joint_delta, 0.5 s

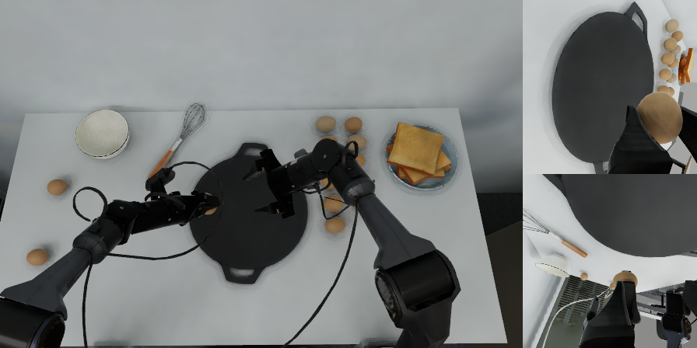R joints 19 110 -83 46 61 65, 348 -28 152, -4 68 -74, -93 -31 -23, 65. L joints -15 97 -48 -78 33 33, 337 80 111, 33 -65 -68, 12 -69 72, 41. Camera 67 -48 985, 36 1 -93, -2 -100 -1

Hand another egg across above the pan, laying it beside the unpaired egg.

R525550471555509530501 L439530457455482508495
